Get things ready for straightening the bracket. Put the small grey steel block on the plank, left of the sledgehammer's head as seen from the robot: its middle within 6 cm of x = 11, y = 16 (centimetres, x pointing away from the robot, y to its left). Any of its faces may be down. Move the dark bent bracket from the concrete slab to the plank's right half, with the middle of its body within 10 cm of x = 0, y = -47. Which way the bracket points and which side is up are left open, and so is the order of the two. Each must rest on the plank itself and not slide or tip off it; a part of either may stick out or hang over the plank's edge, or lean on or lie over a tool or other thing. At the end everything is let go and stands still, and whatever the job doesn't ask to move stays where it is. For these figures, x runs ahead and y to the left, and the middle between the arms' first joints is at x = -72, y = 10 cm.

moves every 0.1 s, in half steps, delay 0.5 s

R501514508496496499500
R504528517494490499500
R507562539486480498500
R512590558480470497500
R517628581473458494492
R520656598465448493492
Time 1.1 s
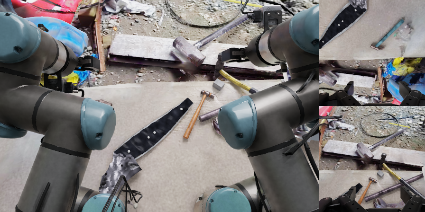C563 R562636356496587549600502504088 L443639351498589546400500496087

R525676609461440490488
R526688615459438488488
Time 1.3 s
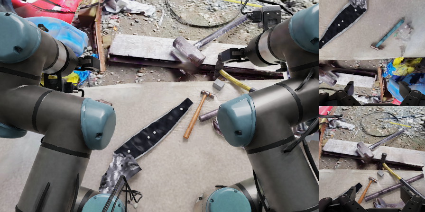C563 R562639358495588547600501507088 L443639351498589546400500496087

R528694617462436484490
R528700617462438483493
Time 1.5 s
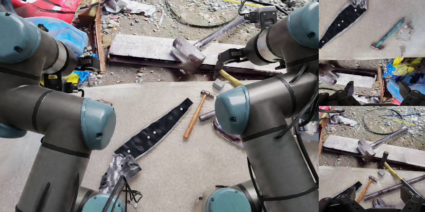C563 R562643361493590543599501513088 L443639351498589546400500496087

R527704611466440481492
R525706607469442479494
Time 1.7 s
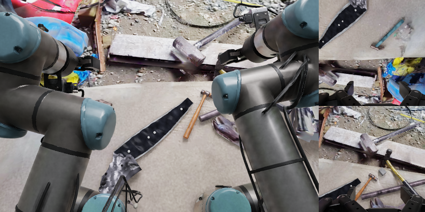C563 R564656369490594533596500527081 L443639351498589546400500496087

R523700594473448480493
R522694584477454481495
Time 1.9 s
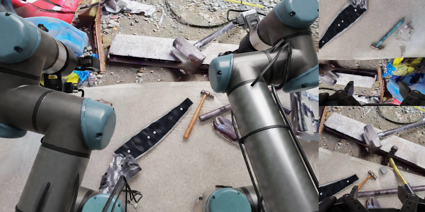C563 R565664374490596526593500536077 L443639351498589546400500496087

R519678567482464485500
R514664555486472488500
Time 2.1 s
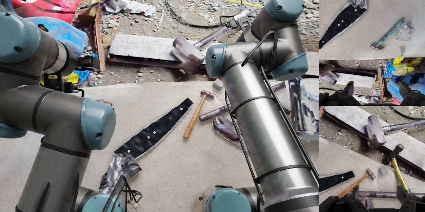C563 R567676381490598517588500548074 L443639351498589546400500496087

R509642538491480491500
R507622525495486493500
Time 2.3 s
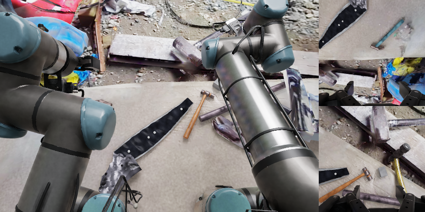C563 R568692389494599508580500560070 L443639351498589546400500496087

R504596515497492495500
R501574506
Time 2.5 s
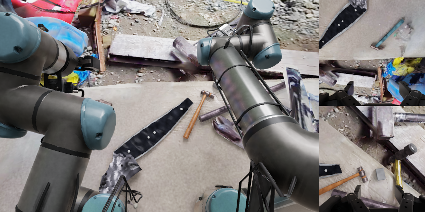C563 R569700392496600504576500566068 L443639351498589546400500496087

R501550504
R500530502
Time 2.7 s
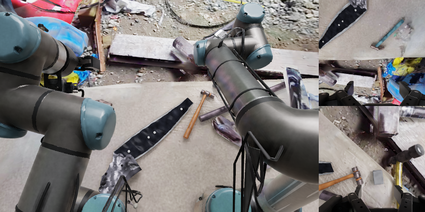C563 R570712396499600501571500570067 L443639351498589546400500496087

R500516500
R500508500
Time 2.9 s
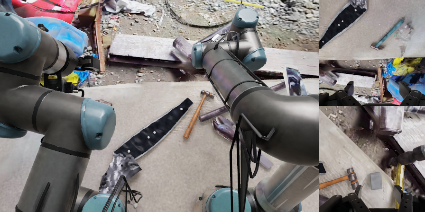C563 R571718397500600500570500572067 L443639351498589546400500496087

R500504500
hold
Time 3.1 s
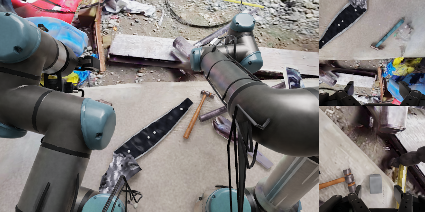C563 R571721397500600500570500572067 L443639351498589546400500496087

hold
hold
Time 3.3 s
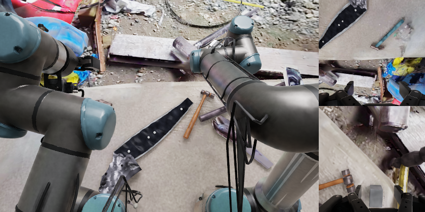C563 R571723397500600500569500572067 L443639351498589546400500496087

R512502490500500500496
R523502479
